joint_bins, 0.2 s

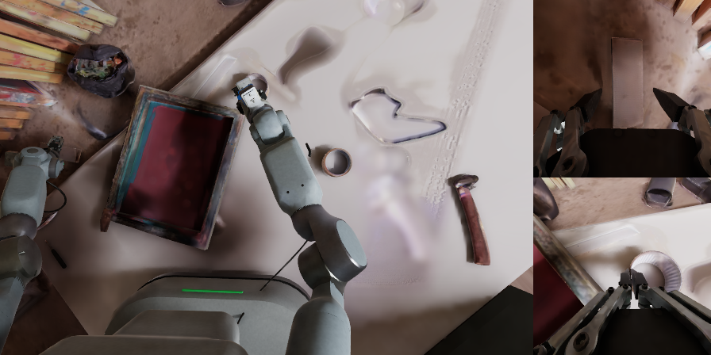R joints -34 80 -13 44 23 -21 -8, 617 -56 111, 55 32 -77, 50 -87 0, 5. L joints 33 -65 -38 -10 -67 9 -22, 434 618 18, 22 38 -90, 97 -17 17, 87. Camera 299 -198 1147, 4 7 -100, 0 -100 -7

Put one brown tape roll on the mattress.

128 128 128 128 128 128 128 0 128 128 128 128 128 128 128 208
